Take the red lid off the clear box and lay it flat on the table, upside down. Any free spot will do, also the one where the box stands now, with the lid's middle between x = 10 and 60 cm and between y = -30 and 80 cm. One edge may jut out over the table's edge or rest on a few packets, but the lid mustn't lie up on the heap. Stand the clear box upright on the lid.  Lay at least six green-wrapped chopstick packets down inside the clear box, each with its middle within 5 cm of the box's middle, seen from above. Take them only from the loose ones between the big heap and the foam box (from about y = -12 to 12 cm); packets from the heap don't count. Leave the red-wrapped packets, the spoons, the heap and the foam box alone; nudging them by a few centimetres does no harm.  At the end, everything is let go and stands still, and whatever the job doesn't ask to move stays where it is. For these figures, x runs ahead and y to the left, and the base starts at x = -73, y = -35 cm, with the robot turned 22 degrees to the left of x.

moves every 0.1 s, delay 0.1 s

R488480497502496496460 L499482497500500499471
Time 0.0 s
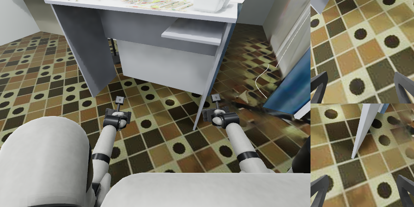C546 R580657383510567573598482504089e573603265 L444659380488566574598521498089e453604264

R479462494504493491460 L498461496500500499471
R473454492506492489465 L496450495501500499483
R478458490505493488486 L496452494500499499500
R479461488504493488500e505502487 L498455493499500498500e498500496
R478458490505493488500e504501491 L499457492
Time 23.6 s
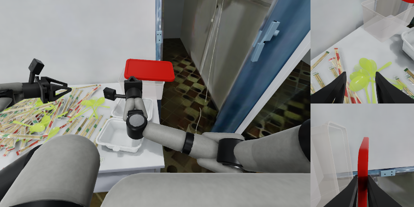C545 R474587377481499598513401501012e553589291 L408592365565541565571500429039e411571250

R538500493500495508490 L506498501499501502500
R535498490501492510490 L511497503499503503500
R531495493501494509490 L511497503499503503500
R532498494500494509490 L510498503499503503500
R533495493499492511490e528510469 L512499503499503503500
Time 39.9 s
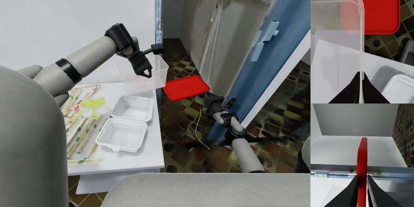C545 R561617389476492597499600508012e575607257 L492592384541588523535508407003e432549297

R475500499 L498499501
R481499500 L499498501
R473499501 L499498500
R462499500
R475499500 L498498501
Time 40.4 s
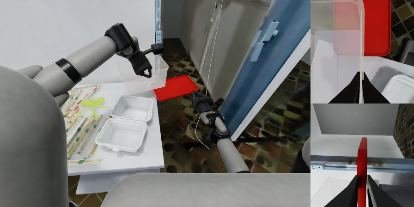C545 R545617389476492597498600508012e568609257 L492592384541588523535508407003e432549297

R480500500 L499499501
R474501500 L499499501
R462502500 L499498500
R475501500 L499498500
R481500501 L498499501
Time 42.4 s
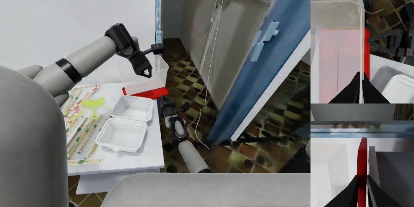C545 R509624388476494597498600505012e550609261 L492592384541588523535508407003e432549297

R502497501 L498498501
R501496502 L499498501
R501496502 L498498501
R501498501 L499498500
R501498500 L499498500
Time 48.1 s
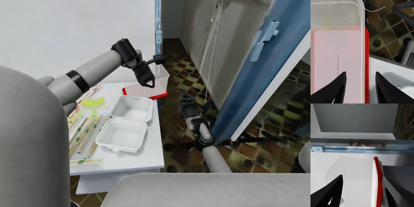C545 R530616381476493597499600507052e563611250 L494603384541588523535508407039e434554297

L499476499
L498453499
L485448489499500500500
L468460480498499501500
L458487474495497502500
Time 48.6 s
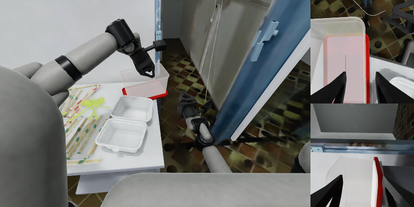C545 R530616381476493597499600507052e563611250 L493586383541588525534511406039e431547297

L459501475495497502500
L465503475495499501500
L477502483496499501500
L478501483496499501500
L475500478496499500500
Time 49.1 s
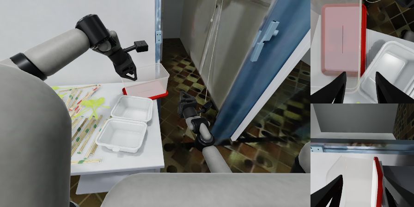C545 R530616381476493597499600507052e563611250 L476585373537590522536508407039e420541286

L466502475496499501500
L475503484496498501500
L479505483496497500500
L476504478497497499500
L466506475497495501500
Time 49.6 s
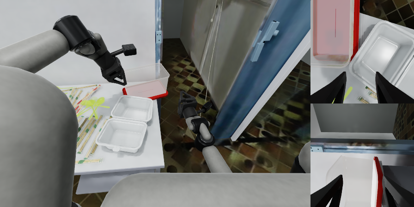C545 R530616381476493597499600507052e563611250 L466585365538591519538504408039e414537277

L475506483497496502500
L479507483498495500500
L478508479499492499500
L467512474498489501500
L478509483498493501500
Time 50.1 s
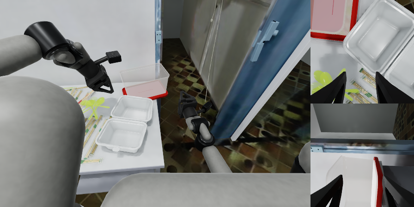C545 R530616381476493597499600507052e563611250 L453588356536591522547503412039e409528266

L480509483499492500500
L479512480500489498500
L473515476498487500500
L474515477499485500500
L477516477501484498500
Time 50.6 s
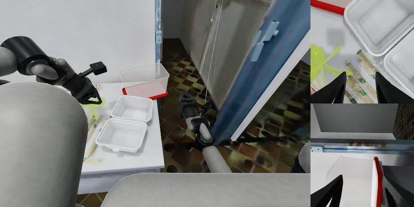C545 R530616381476493597499600507052e563611250 L443594348532590529562503422039e410516257

L484510483500489499500
L484509485500488499500
L484514483502484498500
L479520477501481498500
L479518478501481498500
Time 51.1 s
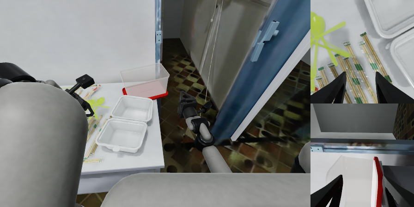C545 R530616381476493597499600507052e563611250 L435602340527588538578503438039e412509252

L488509486500489498500
L488509488500490499500
L488510488502488498500
L486512485500488498500
L490507490499493499500e500501495
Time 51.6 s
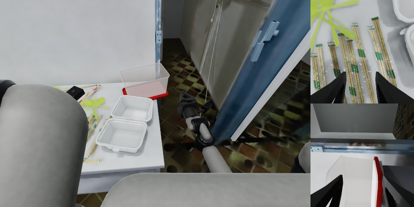C545 R530616381476493597499600507052e563611250 L428610332520586547591501458039e414507249

L491504493500494500500e500502495
L494502497502494500500
L495501498502494499500
L495504494500495499500
L495504494500495499500
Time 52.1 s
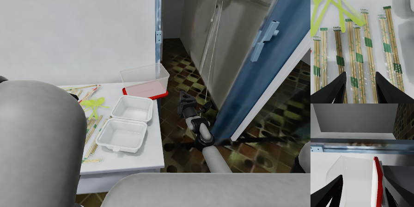C545 R530616381476493597499600507052e563611250 L424613329516585550595501468039e414508248

L495504494500495499500
L494505493499494499500
L494504494499495499500
L497502495499497499500
L498501496
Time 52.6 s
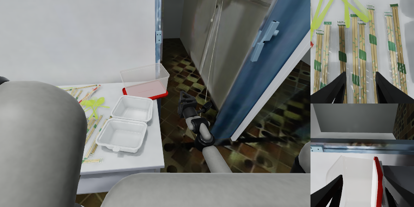C545 R530616381476493597499600507052e563611250 L423615328513585551597501474039e414508247

L498500497
L498500497
L498500497
L498500497
L498500497
L499499498
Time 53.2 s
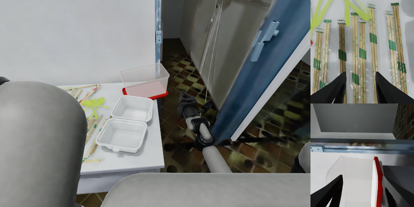C545 R530616381476493597499600507052e563611250 L423615327513585551597500475039e413509248

hold
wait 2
L500507504499500500494
L501514508499500500494
L503516509
L505510505499501499500
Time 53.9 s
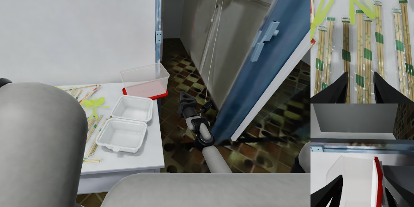C545 R530616381476493597499600507052e563611250 L421618328512585551597500476034e413511249

L502508503
L501508504
L502509503499501500500
L503507504
L501506503
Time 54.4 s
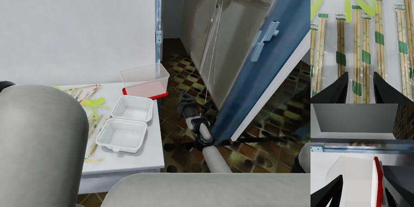C545 R530616381476493597499600507052e563611250 L422623329513586550597499476034e411515251

L501507502
L501507503
L502503504
L502501503
L501499503
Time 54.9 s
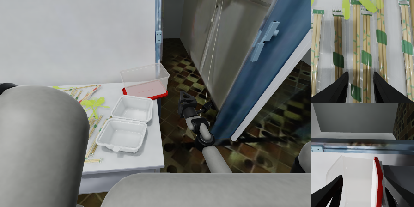C545 R530616381476493597499600507052e563611250 L422626330513586549597499476034e410518253

L501499502
L501499503
L501499502
L501499502
L501499502
L501499502
L501499502
L501498503
L500499501
L500499500
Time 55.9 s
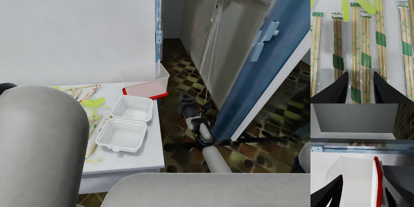C545 R530616381476493597499600507052e563611250 L422626330513586549597499476034e410518253

hold
L500499500500501501467
L500499500500501501467
L500499500500500500481
L501499500499500500482
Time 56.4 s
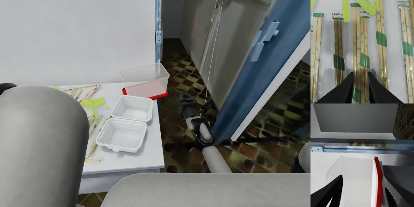C545 R530616381476493597499600507052e563611250 L422626330513586550597500475019e410518253

L501499500499500500482
L500496495
L498494489497500500490
L498493486496500500490
L496493488497500501490
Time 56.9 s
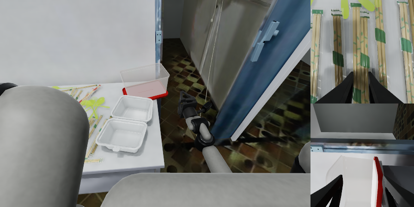C545 R530616381476493597499600507052e563611250 L422625328512587548597501475019e411517252

L499483493
L501472496
L510464516503505498490
L520464532506510496490
L527464541508513495490
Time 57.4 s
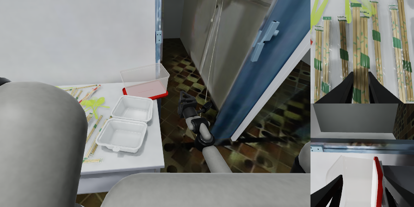C545 R530616381476493597499600507052e563611250 L422615330514587548596501471019e413510249

L531467540508514495490
L527473534506512496490
L522478528504510497490
L519481525503509498490
L514487516502506498490
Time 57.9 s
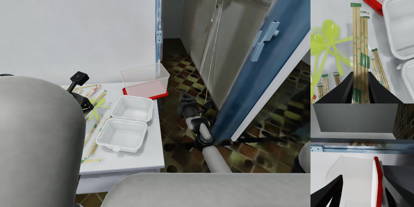C545 R530616381476493597499600507052e563611250 L434601348529580553588500453020e411513253

L516489516501506499490
L519488520501507500490
L525483527502509499490
L518489516501506499490
L517491516499506500490
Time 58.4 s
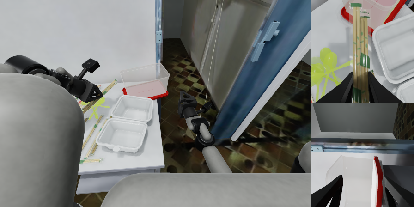C545 R530616381476493597499600507052e563611250 L443595359535578552582501443020e410520258

L521490521498508502490
L529485528500509501490
L523490517500506500490
L521493515498506501490
L522493520497507503490
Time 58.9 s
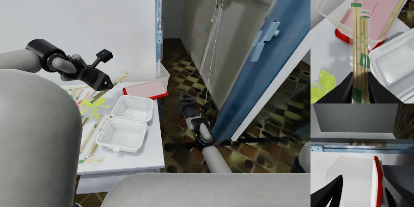C545 R530616381476493597499600507052e563611250 L451592368537580547576503435020e411529268

L531488527498509502490
L525490516498507500490
L523492516498506501490
L523494520496507504490
L532493524496508504490
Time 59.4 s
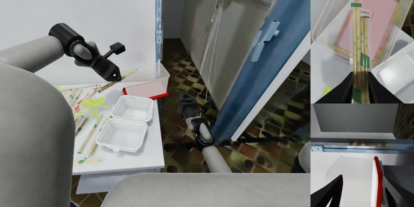C545 R530616381476493597499600507052e563611250 L460590378537584539569504428020e416535280

L527491515498506502490
L524491515498506502490
L523495518495507505490
L529494522495508505490
L528490515498507502490
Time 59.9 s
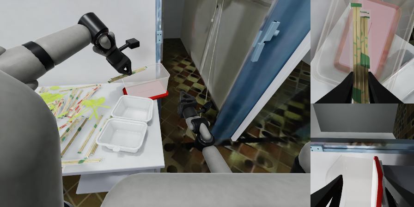C545 R530616381476493597499600507052e563611250 L470589389534589530561504421020e428535294

L522490512498505501490
L515496510497505502490
L515496511498504502490
L518494508499505502490
L514494507499504501490
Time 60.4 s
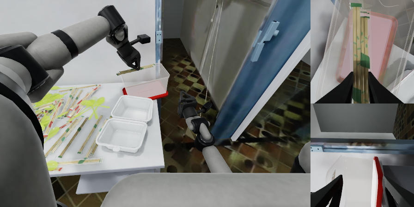C545 R530616381476493597499600507052e563611250 L478587395532592524555503416020e439533302

L510496505498503501490
L508497504498503501490
L510496503499503501490
L510496503
L508497504499503501490
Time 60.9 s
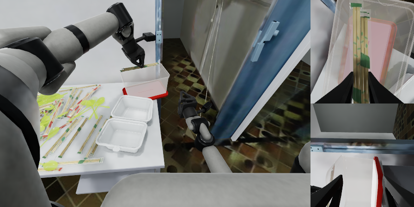C545 R530616381476493597499600507052e563611250 L482587398531593522552503415020e445531305

L505497502
L504497500
L503497498
L503498498
L503498498
L503498498
L503498498
L503498498
L502498498
L502497499
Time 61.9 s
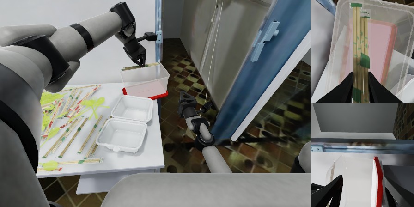C545 R530616381476493597499600507052e563611250 L483587399530593521551503414019e447530306

L501497500
L501498500
hold
hold
hold
hold
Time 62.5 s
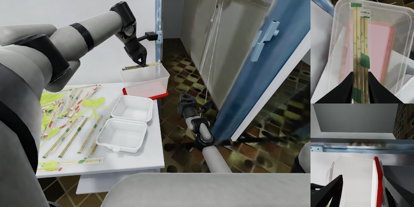C545 R530616381476493597499600507052e563611250 L484586399531593520550502413019e447530306

hold
L500514500
L501529500
L501538500
L499542499
L499538500
L500534500
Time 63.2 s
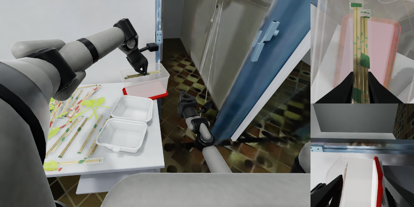C545 R530616381476493597499600507052e563611250 L485598399531593520549502413019e448536307

L499522500
L499518500
L498517501
L499516502
L499516501
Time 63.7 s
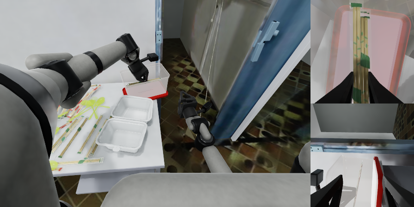C545 R530616381476493597499600507052e563611250 L485610399531593519549502413019e449542307

L499512501
L500507501
L499506502
L499507502
L499508502
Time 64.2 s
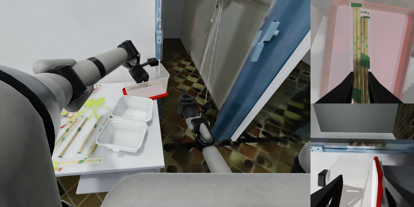C545 R530616381476493597499600507052e563611250 L485615398531593519549502413019e450545308

L499507502
L499503502
L498500502
L498499502
L498499502
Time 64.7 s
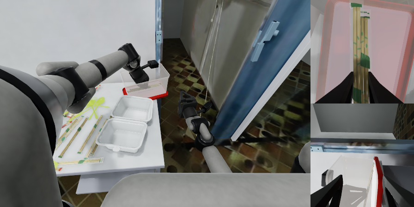C545 R530616381476493597499600507052e563611250 L485618398531593519549501413019e451546308

L498499502
L498499502
L498499502
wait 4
L500499500499500500518
L500499500499500500518
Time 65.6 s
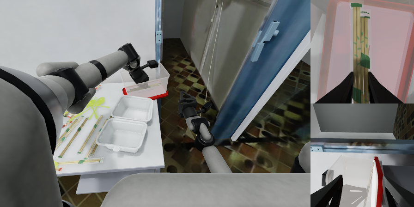C545 R530616381476493597499600507052e563611250 L485618399531593520550502413020e451547308

L501498500500500500516
L503498500
L502498499
hold
L501498500
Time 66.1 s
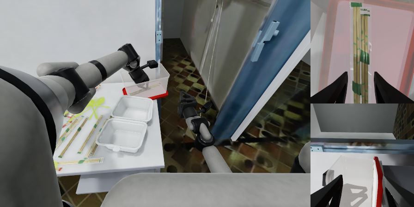C545 R530616381476493597499600507052e563611250 L484618399530593520550502413035e450546308

L501474500
L500450499501500500500
L500433501
L496433501502500501500
L486448486500498500500
L476458473500497499500
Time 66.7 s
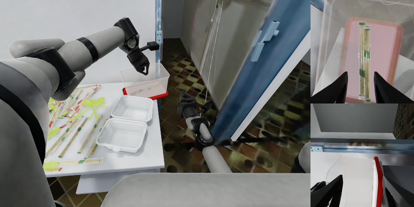C545 R530616381476493597499600507052e563611250 L486594399531592523549506413035e446535306

L465479469499495500500
L462492472499494501500
L467499471498494500500e468499476
L479502478498496500500e479502483
L478503479498496500500
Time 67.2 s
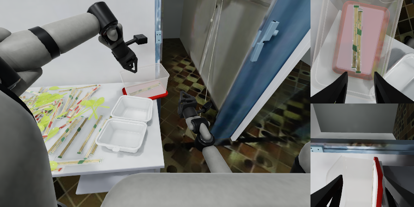C545 R530616381476493597499600507052e563611250 L473585386531592525554505416035e430529295

L476502475498496499500
L471501471499495499500
L476501480499496500500
L478503479498496500500
L478502475499496499500
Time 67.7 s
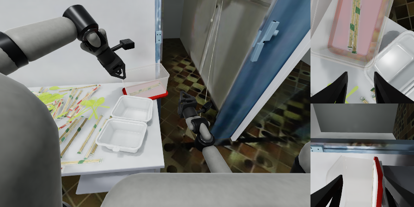C545 R530616381476493597499600507052e563611250 L463585375531592526559503419035e420528284

L472502470499495499500
L476501480499496500500
L478503481499496499500
L479504477500495498500
L472506471499494499500
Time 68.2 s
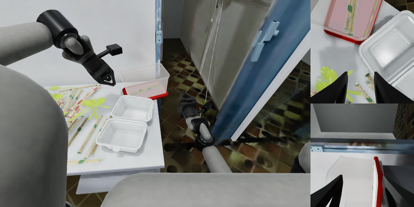C545 R530616381476493597499600507052e563611250 L455586366531591528563502422035e415524274

L477504480499495500500
L480506480499494499500
L480509476500494498500
L472512471499492499500
L477508480499494500500
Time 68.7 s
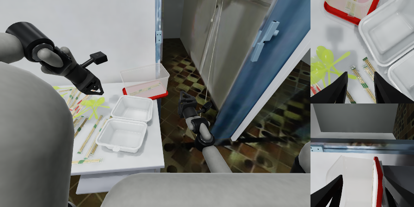C545 R530616381476493597499600507052e563611250 L443589354530590532571501429035e412517261

L481508481500493499500
L480512479501492498500
L473517473500490498500
L479510482500492499500
L481511483500492499500
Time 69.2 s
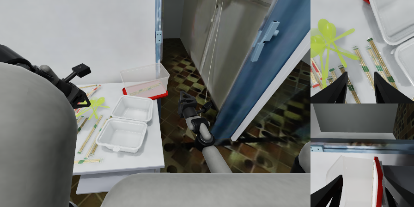C545 R530616381476493597499600507052e563611250 L431595344527589537580501439035e412511251

L480515483502490498500
L474522476501487498500
L481514483500491499500
L481513486500491499500
L480517485502489498500
